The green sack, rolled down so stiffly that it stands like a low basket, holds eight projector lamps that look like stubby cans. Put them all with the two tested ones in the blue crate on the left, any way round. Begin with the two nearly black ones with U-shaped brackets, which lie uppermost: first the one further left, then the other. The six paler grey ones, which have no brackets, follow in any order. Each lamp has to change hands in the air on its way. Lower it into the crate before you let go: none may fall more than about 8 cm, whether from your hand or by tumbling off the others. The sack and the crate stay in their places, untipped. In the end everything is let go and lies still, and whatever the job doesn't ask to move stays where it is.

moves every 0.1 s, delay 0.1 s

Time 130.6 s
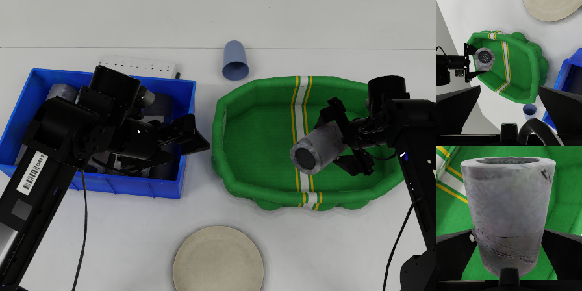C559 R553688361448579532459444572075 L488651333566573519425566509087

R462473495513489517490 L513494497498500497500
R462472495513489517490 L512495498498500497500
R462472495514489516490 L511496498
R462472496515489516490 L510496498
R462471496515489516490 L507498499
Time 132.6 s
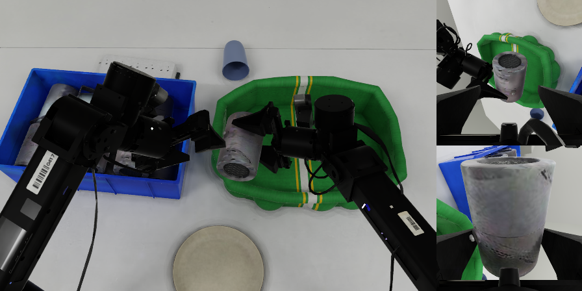C559 R506664354408527529478404517075 L493648331569571517428569507087

R491483496505498504490
R491483497505498504490
R494484497505498503490
R496486497504498503490
R498487498504498503490
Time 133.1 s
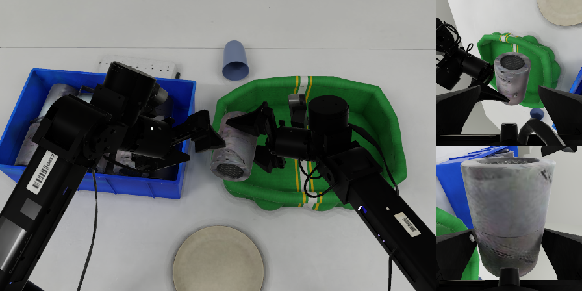C559 R504663353408526530478404516075 L493648331569571517428569507087

R498487497504498503490
R498486497504498503490
R498487497504498503490
R498490497503498502490
R498493498502498501490
R499496499
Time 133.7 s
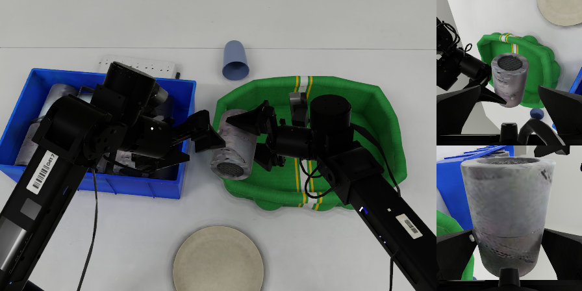C559 R504660353407523529480403513075 L493648331569571517428569507087

R499498499
hold
hold
hold
hold
hold
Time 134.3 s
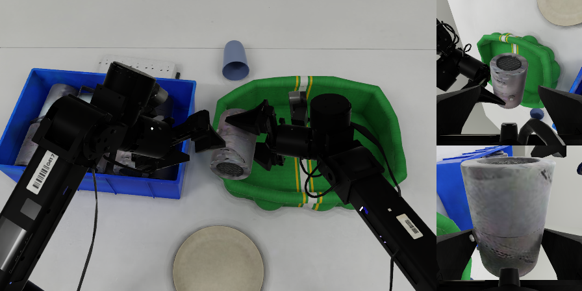C559 R503660352407523529480403512075 L493648331569571517428569507087

L508508502
L516517504
L522520506
L523518509
L522516509
L520516508
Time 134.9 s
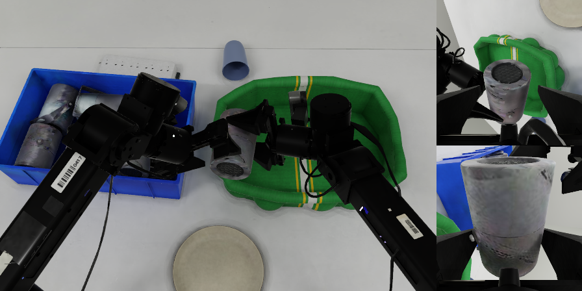C559 R503660352407523529480403512075 L502658333568572516427568507087

L516512507
L513509506
L507505504
L503501503
L501499502500500499460
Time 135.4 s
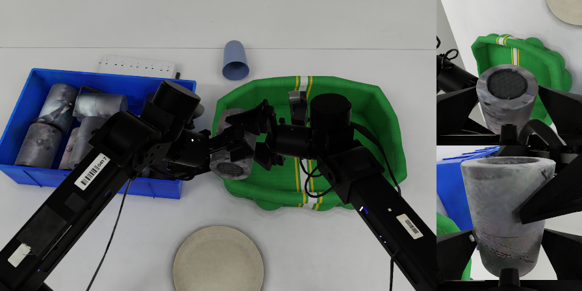C559 R503660352407523529480403512075 L507662335568571516427568507087

L501499502500500499460
L500500502500500499460
L500500502501499499460
R501500500500500500514 L500500502501499500460
R500499500500500501514 L500499502
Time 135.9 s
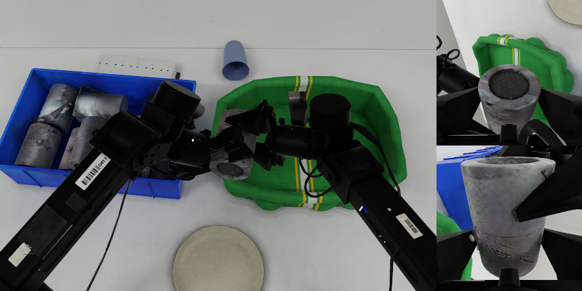C559 R503660353407523529480403512076 L507662335569570516428569507076

R513496495499500501512 L487497503
R526497491 L475493504502501499490
R535496487 L464495505504500501490
R535498486 L462497504506501503490
R526505487497499498500 L467495502507503503490
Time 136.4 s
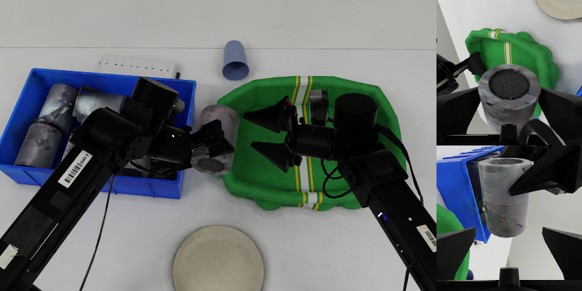C559 R514654349407520529482402510088 L495663338566573519425566506076

R519509489497500498500 L467494503508503503490
R514512489497500498500 L467495503508502504490
R513513489497500498500 L467495503508502505490
R511513488 L466496503508502506490
R511514488 L466496503508502507490
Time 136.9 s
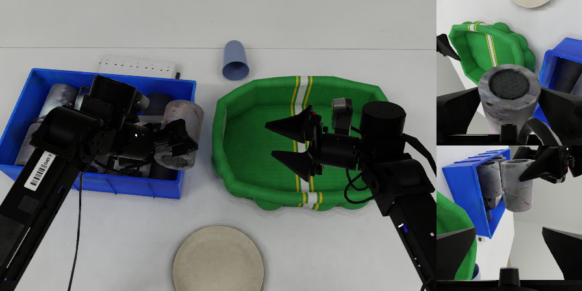C559 R521655344407521529482402511088 L478663341559576527420558511076

R511513489 L466497504508502507490
R511512490 L466497504508502507490
R510512489 L466497504507501507490
R510512489 L466497504507501507490
R509512490 L466498504506501507490
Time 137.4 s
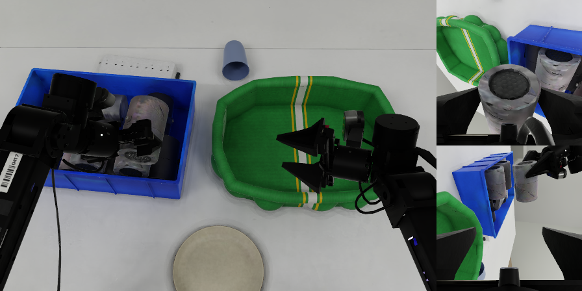C559 R526657339407521529481402511088 L460664344548581534413547513076

R509512490 L466498504507501507490
R509512490 L467499504506501507490
R509511490 L467498505506501507490
R508511491 L467500505505501508490
R508511491 L467500506505501508490
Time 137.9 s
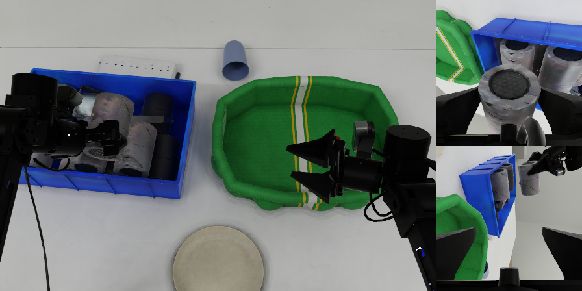C559 R530659335407521529481402511088 L443665347537584540407534513076

R508511491 L468501507504501508490
R507511491 L468503508504501509490
R507510491 L468505507503500509490
R507510492 L468506508502500510490
R506509492 L469508509501500510490
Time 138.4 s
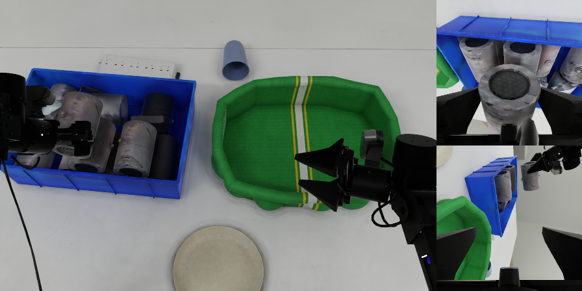C559 R534661331407521529481402511088 L426668349523588542403520511076

R506510492 L469509509501500511490
R506509492 L470510509500500511490
R505509493 L470513511500500512490
R505509493 L473518511497500509490
R505509493 L476520510496501507490
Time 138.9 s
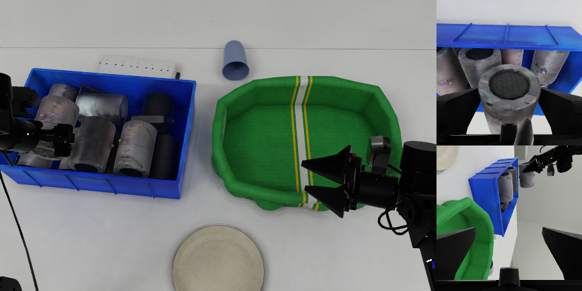C559 R536662329407521529481402511088 L411675353506592538400503508076

R503508495 L487513507497501503490
R502507495 L492512506499502501490
R502507495 L495513505499502500490
R502508495 L494517505
R502507496 L498511504499501499490
